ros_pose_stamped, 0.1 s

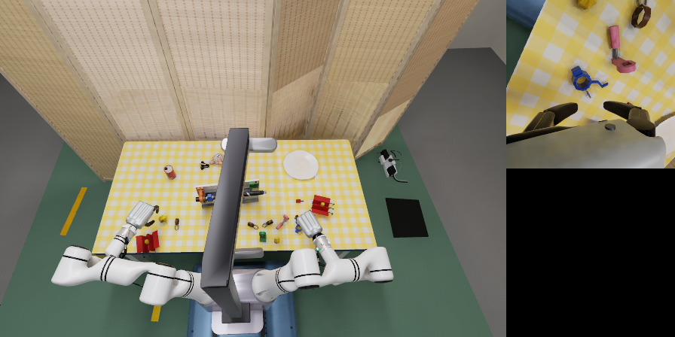R 295 -314 112, 31 4 -95, 82 50 29, 31, tips -7 73 133, -6 127 140, -14 89 85, -32 88 81, -51 93 79. L 331 373 193, 19 -32 -93, 87 -39 31, 31, tips 13 69 134, 16 122 140, 20 86 84, 37 87 77, 56 94 73. Camera -163 -44 1365, 53 -3 -85, -5 -100 1
right_pose: {position: {x: 0.2948, y: -0.3136, z: 0.1121}, orientation: {x: 0.491, y: 0.857, z: 0.097, w: 0.124}}
right_gripper: {position: 0.0312}
right_thumb: {thumb_x: -0.0073, thumb_y: 0.0734, thumb_z: 0.1333}
right_index: {index_x: -0.0055, index_y: 0.1266, index_z: 0.1401}
right_middle: {middle_x: -0.0138, middle_y: 0.0887, middle_z: 0.0853}
right_ring: {ring_x: -0.0319, ring_y: 0.0881, ring_z: 0.0811}
right_little: {little_x: -0.0510, little_y: 0.0932, little_z: 0.0785}
left_pose: {position: {x: 0.3305, y: 0.3729, z: 0.1925}, orientation: {x: 0.833, y: 0.520, z: -0.006, w: 0.190}}
left_gripper: {position: 0.0312}
left_thumb: {thumb_x: 0.0131, thumb_y: 0.0685, thumb_z: 0.1342}
left_index: {index_x: 0.0156, index_y: 0.1225, index_z: 0.1405}
left_middle: {middle_x: 0.0203, middle_y: 0.0865, middle_z: 0.0840}
left_ring: {ring_x: 0.0374, ring_y: 0.0875, ring_z: 0.0772}
left_little: {little_x: 0.0555, little_y: 0.0938, little_z: 0.0725}

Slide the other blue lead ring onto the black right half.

right_pose: {position: {x: 0.2938, y: -0.3102, z: 0.1114}, orientation: {x: 0.453, y: 0.873, z: 0.056, w: 0.173}}
right_gripper: {position: 0.0373}
right_thumb: {thumb_x: -0.0073, thumb_y: 0.0740, thumb_z: 0.1331}
right_index: {index_x: -0.0055, index_y: 0.1260, index_z: 0.1399}
right_middle: {middle_x: -0.0139, middle_y: 0.0887, middle_z: 0.0854}
left_pose: {position: {x: 0.3306, y: 0.3728, z: 0.1927}, orientation: {x: 0.833, y: 0.520, z: -0.006, w: 0.191}}
left_gripper: {position: 0.0370}
left_thumb: {thumb_x: 0.0131, thumb_y: 0.0687, thumb_z: 0.1341}
left_middle: {middle_x: 0.0202, middle_y: 0.0865, middle_z: 0.0839}
